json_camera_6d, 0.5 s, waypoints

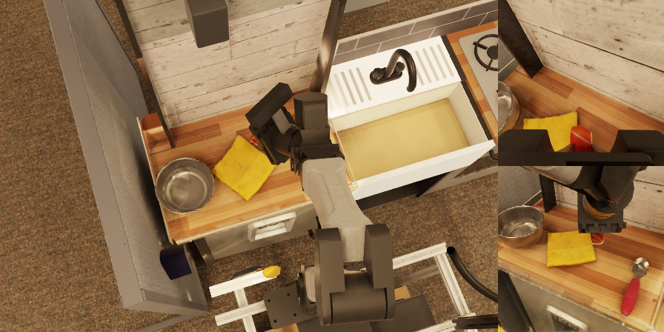R 33 -48 1095, -57 -27 78, 68 -68 27, 21. Camera 1088, 0 -30 -95
{"arm": {"position": [0.033, -0.048, 1.095], "rotation": [-0.456, -0.683, -0.571, 0.685, -0.679, 0.265], "gripper": 0.021}}

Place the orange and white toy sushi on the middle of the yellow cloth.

{"arm": {"position": [0.028, -0.044, 1.088], "rotation": [-0.454, -0.679, -0.577, 0.685, -0.680, 0.260], "gripper": 0.013}}
